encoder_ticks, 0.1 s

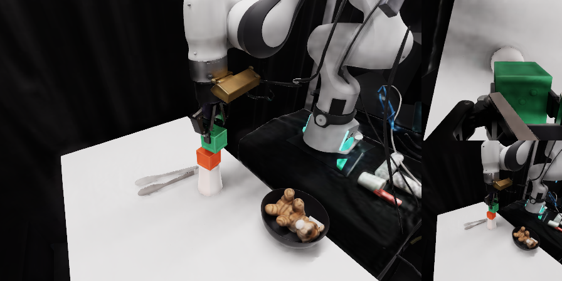R joints 14 -8 -25 -146 -4 138 63, 428 -74 217, -3 2 -100, 95 32 -2, 48. Camera 690 363 556, -41 -71 -57, -86 51 -3
2212,1963,1761,386,2006,3614,2769,48

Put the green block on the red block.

2207,1984,1756,388,1995,3655,2763,8
